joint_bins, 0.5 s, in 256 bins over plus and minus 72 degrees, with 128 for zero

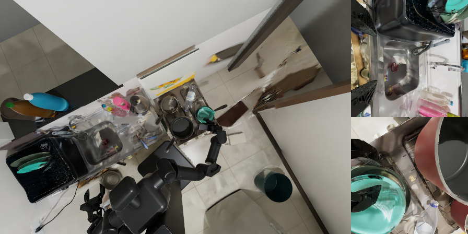R joints 49 -25 -60 -74 20 -25 63, 16 -677 15, 34 0 -94, 64 -73 23, 45. L joints 56 8 48 -160 26 47 -34, 274 330 211, 78 -23 -58, -29 -96 -1, 95. Camera 136 -428 1480, 7 -6 -100, -68 -73 0

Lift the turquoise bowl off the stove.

128 128 128 128 128 128 128 1 128 128 128 128 128 128 128 121
